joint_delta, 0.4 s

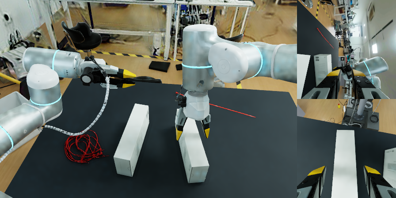R joints -112 43 -6 92 -64 3 -57, 714 -63 113, -35 -9 -93, -23 97 -1, 99. L joints 62 70 16 82 28 22 -82, 819 176 280, 10 -99 -13, 1 -13 99, 26. Camera 164 22 792, 73 11 -67, 14 -99 0

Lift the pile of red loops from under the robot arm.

R496509517503504487503501 L500500500500500500500499
